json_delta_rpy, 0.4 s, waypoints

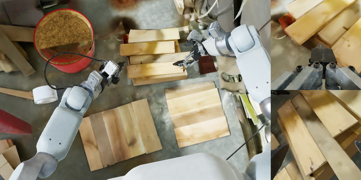R 493 -206 111, 17 65 -74, 74 -58 -34, 101. L 515 6 78, 51 -66 -55, -80 -60 -1, 0. Camera 111 43 1440, 20 -4 -98, -20 -98 0

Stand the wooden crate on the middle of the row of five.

{"right": {"position": {"x": -2.8, "y": -16.1, "z": -18.6}, "rotation": {"roll": 0.1, "pitch": 0.3, "yaw": 3.8}}, "left": {"position": {"x": -10.0, "y": 17.2, "z": -29.2}, "rotation": {"roll": -1.4, "pitch": -1.1, "yaw": -0.4}}}
